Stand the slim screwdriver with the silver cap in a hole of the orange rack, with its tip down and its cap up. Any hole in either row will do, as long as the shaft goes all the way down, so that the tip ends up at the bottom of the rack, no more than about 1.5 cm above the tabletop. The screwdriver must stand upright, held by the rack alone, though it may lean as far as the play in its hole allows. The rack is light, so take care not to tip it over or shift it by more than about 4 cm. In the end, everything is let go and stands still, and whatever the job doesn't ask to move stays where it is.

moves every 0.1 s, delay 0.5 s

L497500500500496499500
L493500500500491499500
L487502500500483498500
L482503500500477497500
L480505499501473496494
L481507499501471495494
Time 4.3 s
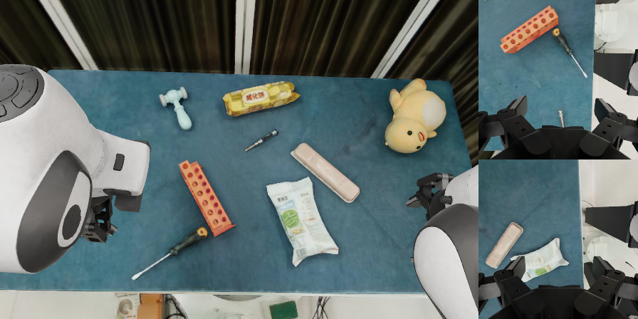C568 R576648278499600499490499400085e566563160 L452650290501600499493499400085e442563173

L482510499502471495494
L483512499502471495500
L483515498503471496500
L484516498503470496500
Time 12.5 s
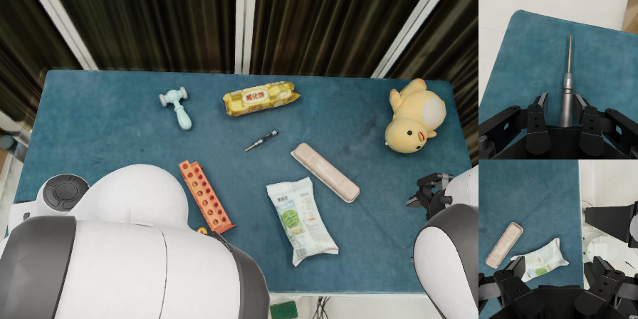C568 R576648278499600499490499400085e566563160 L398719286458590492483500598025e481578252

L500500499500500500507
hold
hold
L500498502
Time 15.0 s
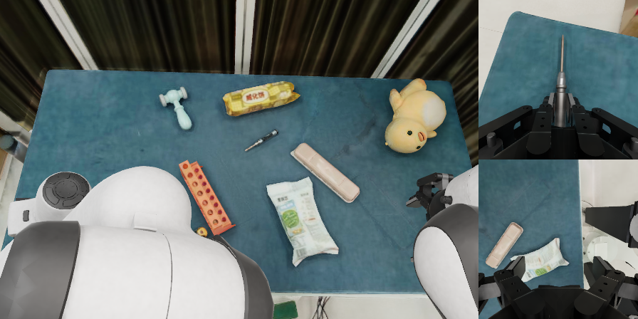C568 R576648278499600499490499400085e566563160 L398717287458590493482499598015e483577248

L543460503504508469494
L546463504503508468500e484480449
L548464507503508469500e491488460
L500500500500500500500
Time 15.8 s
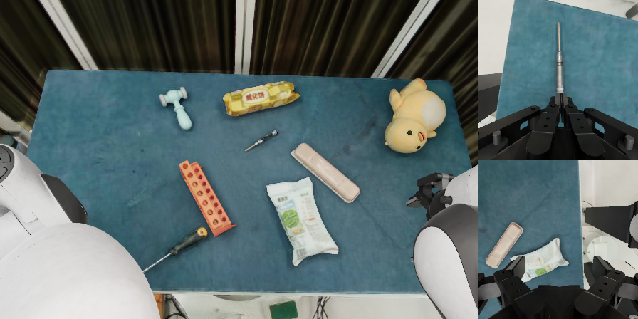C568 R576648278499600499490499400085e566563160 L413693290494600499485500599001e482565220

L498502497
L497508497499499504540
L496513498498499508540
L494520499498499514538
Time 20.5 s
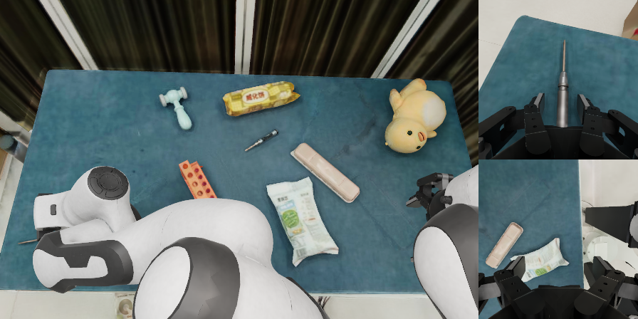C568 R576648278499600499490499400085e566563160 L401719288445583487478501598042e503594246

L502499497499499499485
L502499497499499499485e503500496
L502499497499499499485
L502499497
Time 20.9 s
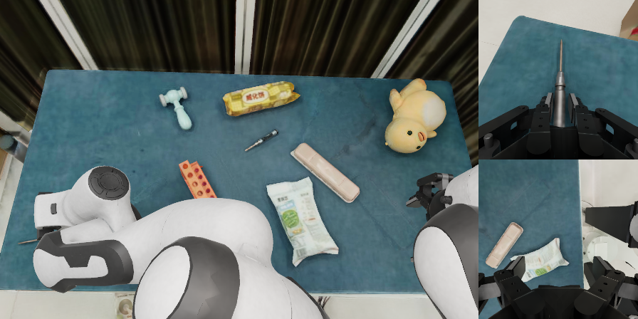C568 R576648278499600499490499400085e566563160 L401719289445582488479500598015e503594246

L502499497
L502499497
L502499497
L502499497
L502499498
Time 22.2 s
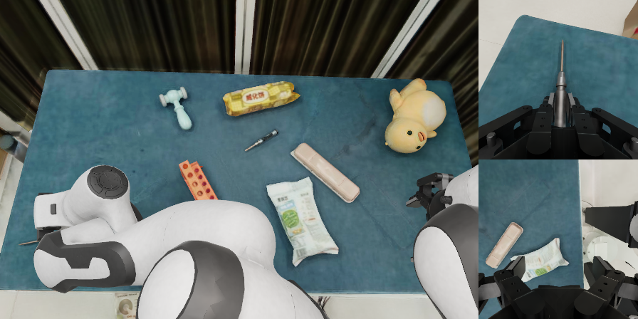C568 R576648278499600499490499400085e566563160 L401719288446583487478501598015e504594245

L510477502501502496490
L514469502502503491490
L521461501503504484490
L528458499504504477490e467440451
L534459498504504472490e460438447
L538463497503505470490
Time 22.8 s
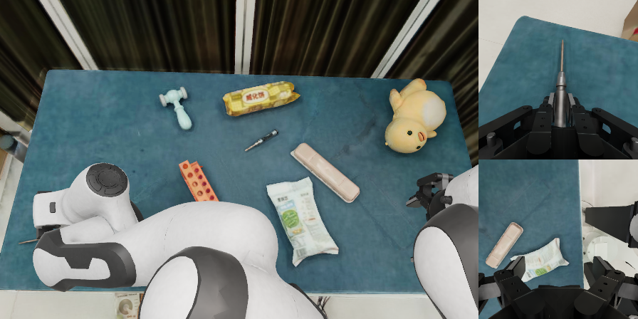C568 R576648278499600499490499400085e566563160 L402716289446583488478500598015e504592241

L540466497502505470490
L540468499502505471490
L540469501502505472490
L540468504501505473490
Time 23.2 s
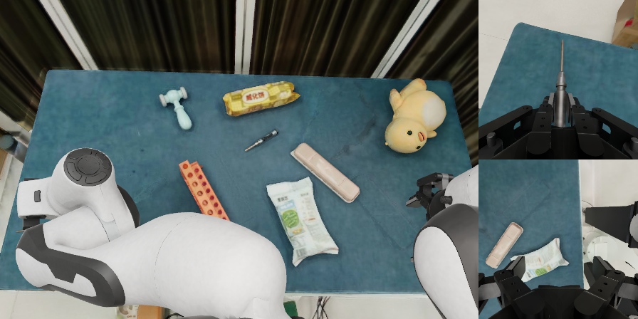C568 R576648278499600499490499400085e566563160 L407701293458590494482498598015e502583228

L542469508501505473490
L542469511502505473490
L544472512502504473490
L545474513501504473490
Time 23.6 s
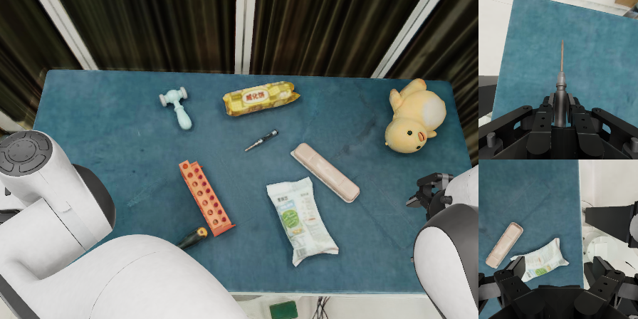C568 R576648278499600499490499400085e566563160 L419688294486599500486498599015e495572214

L544479513500504474490
L543482513500503474490
L532489511500502480490
L531492510499502480490
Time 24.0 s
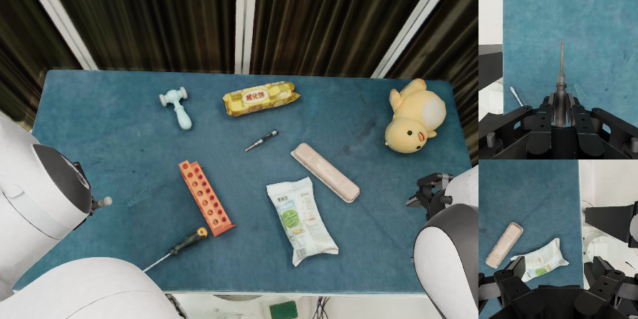C568 R576648278499600499490499400085e566563160 L433677297513599502492499600015e490568206

L534493511499502479490
L529495509498502481490
L531496511498502480490
L534497512498502479490
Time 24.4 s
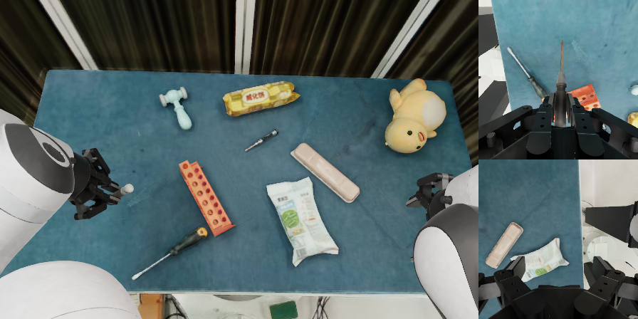C568 R576648278499600499490499400085e566563160 L447669300536593503496498600015e485565205

L529499511498501481490
L531502511498501481490
L530505511497502481490
L530506510497502482490e453488526
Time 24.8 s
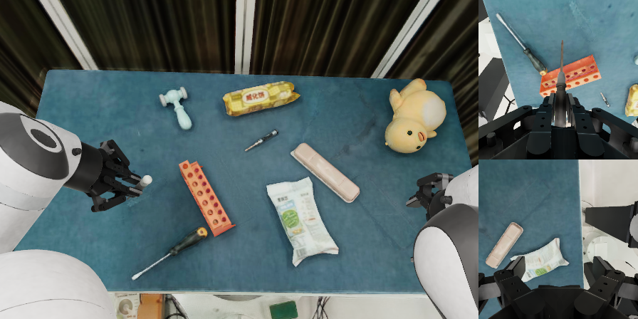C568 R576648278499600499490499400085e566563160 L458666303552586502500498600015e479562206

L520507508497501486490
L517509508497501488490
L512511508498500489490
L511512508498500490490
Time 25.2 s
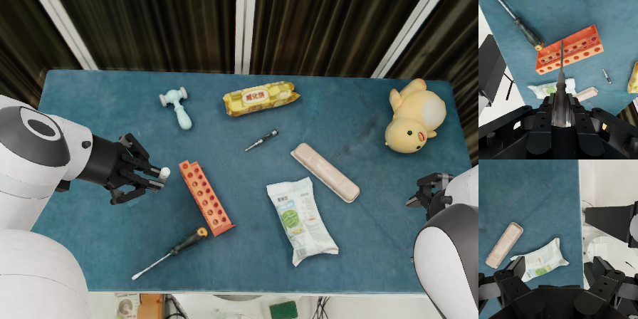C568 R576648278499600499490499400085e566563160 L468664306566575501502498600015e472560210

L509513508498500492490
L508513508498499493490
L507513508498499494490
L506513508498499495490
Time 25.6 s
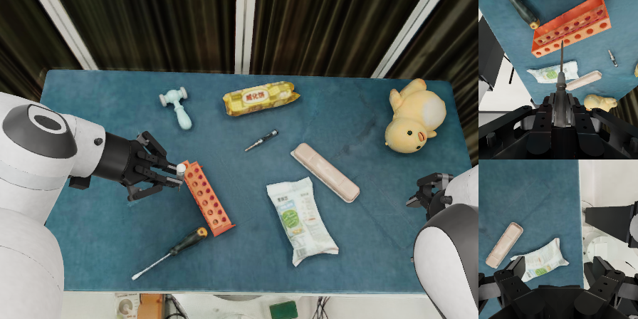C568 R576648278499600499490499400085e566563160 L476664307575566498504498600015e464558214

L506514508498499495490
L505513508498499496490
L503512507498499497490
L500511506
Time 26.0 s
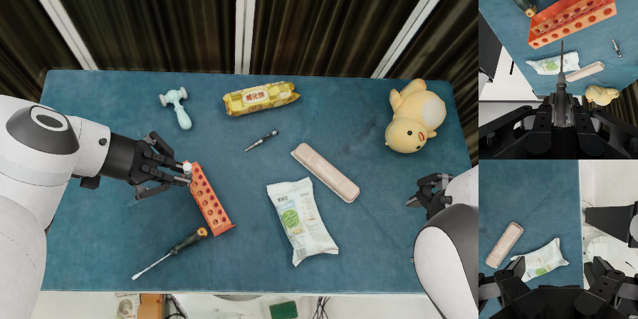C568 R576648278499600499490499400085e566563160 L479665308580560497505499600015e459557217

L499510505
L498510505
L497510504
L498508503
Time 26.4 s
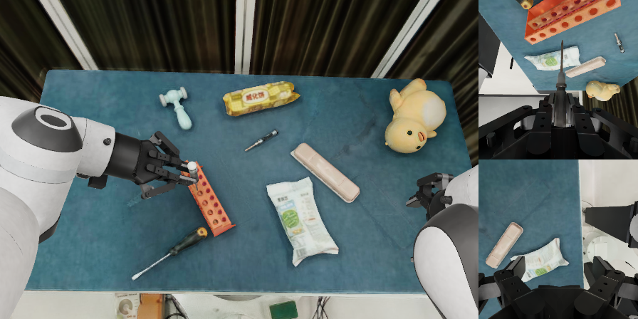C568 R576648278499600499490499400085e566563160 L482666308582556496506499600015e455557220

L498505502
L498503501
L497501500
L497500499
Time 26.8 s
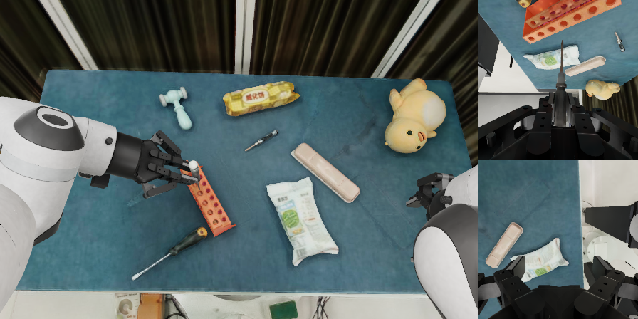C568 R576648278499600499490499400085e566563160 L482667309583556496506499600015e453557221

L497500499
L498500498
L499500498
hold
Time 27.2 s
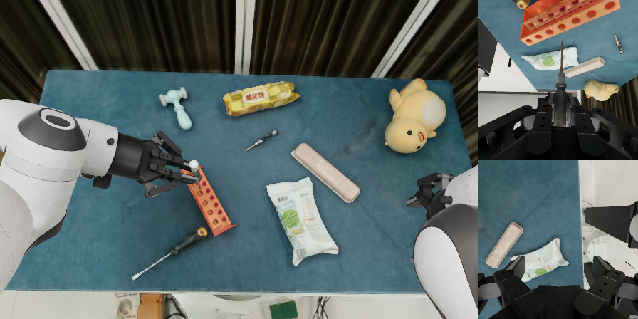C568 R576648278499600499490499400085e566563160 L482669310583555496505500600015e451557223

hold
hold
hold
L501502499
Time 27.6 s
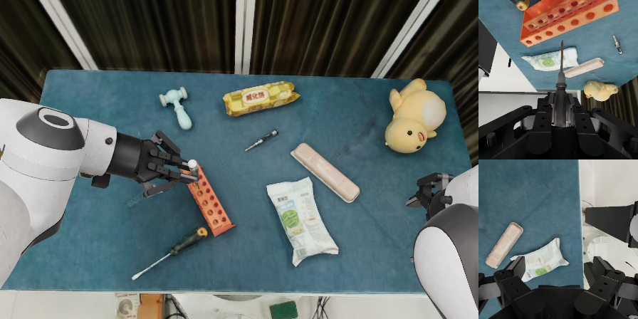C568 R576648278499600499490499400085e566563160 L481669310583555496505500600015e450557223

L501504499
L501507499
L501510499
L501513499
L501514499
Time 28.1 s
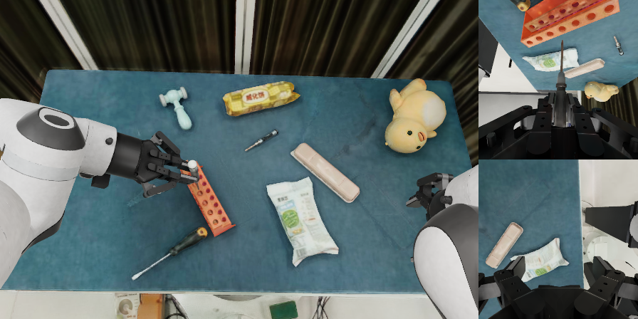C568 R576648278499600499490499400085e566563160 L481669310583556496505500600015e450557223

L500513498
L500512498
L500511498
L500510498
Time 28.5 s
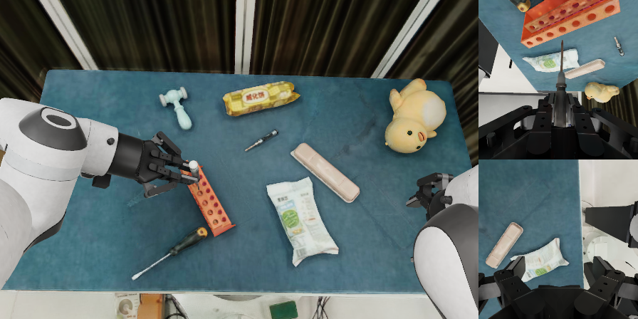C568 R576648278499600499490499400085e566563160 L482670310583556496505500600015e450557224

L500508497
L500507497
L500506497
L500506497
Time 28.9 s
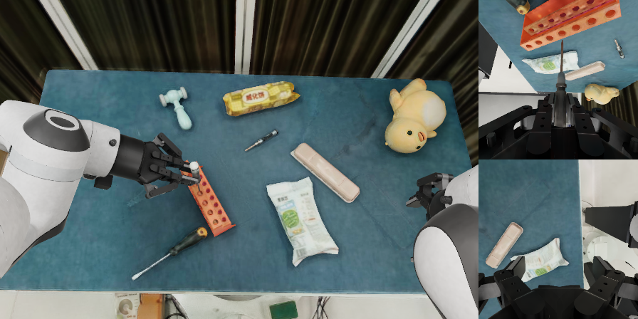C568 R576648278499600499490499400085e566563160 L482672310583556496505501600015e448557225

L500506498
L500504498
L500502499
hold
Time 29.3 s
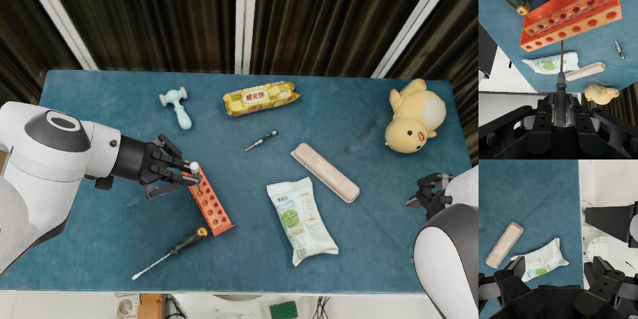C568 R576648278499600499490499400085e566563160 L482673310583556495505501600015e447557225

hold
hold
hold
L500500501
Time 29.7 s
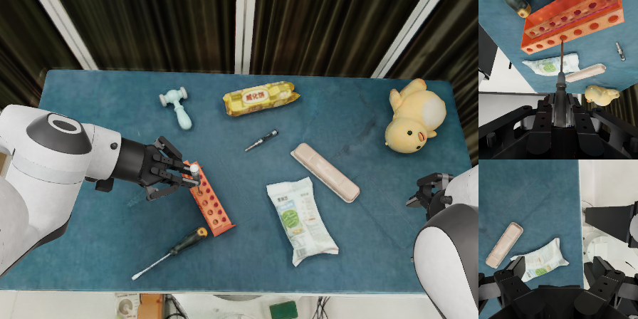C568 R576648278499600499490499400085e566563160 L482674309583556495505501600015e447557226

L500501501
L499502501
L500504501
L500505500
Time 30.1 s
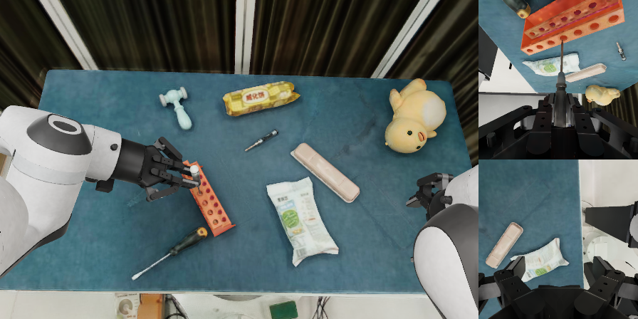C568 R576648278499600499490499400085e566563160 L482674309583556496505500600015e446557226

L500505500
L500506500
L500507500
L500508500
L500509499
L501510499
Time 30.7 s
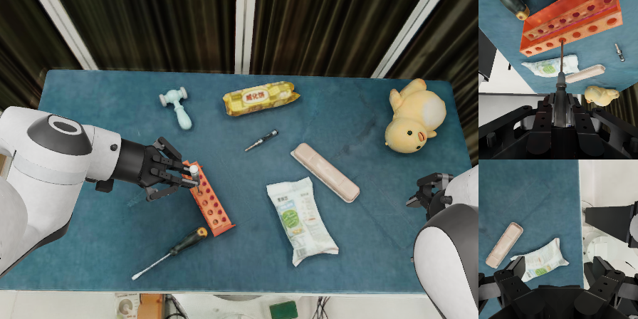C568 R576648278499600499490499400085e566563160 L481675310583556496505500600015e445557227

L501510499
L501508499
L502509499
L502510499
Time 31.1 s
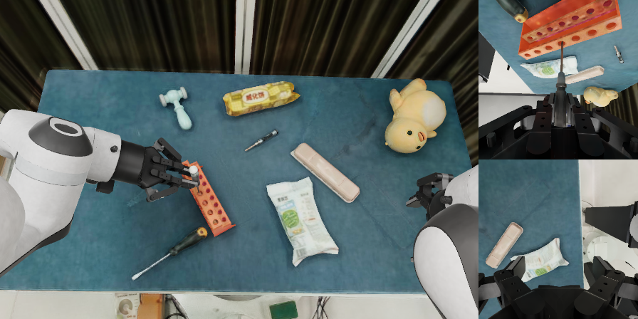C568 R576648278499600499490499400085e566563160 L481677310583556497504500600015e443558228

L502509499
L502509498
L502510498
L502509499
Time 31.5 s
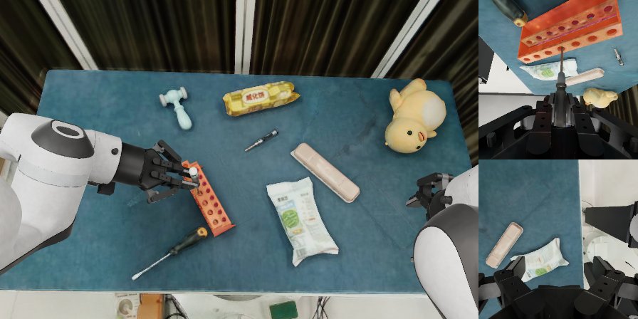C568 R576648278499600499490499400085e566563160 L481679310583556497504500600015e441558229

L502509499
L503510499
L503509499
L503509499
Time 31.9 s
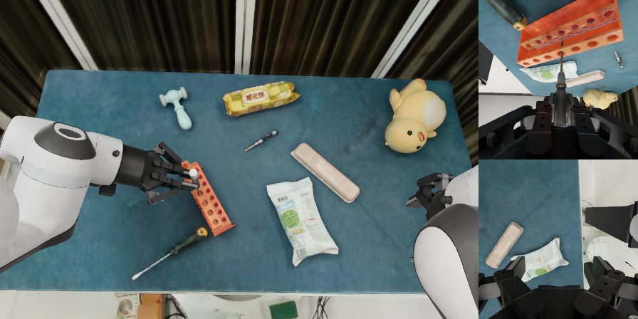C568 R576648278499600499490499400085e566563160 L481682310583556497504500600015e438559231

L503510499
L502509499
L502510499
L502510499
